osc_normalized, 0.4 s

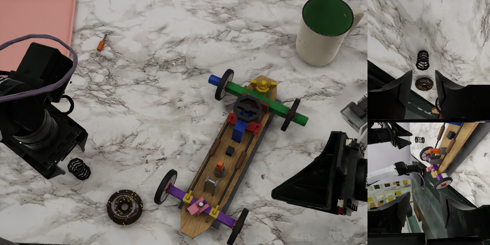R 133 -124 161, 27 87 -41, 11 -46 -88, 61. L 206 251 86, 16 20 -97, 83 -56 2, 44. Camera 1 -1 697, 41 6 -91, 4 -100 -5

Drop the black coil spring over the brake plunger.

[0.000, 0.000, 0.000, 0.000, 0.000, 0.000, -0.41, 0.001, 0.002, -0.004, 0.001, -0.004, 0.002, -0.02]
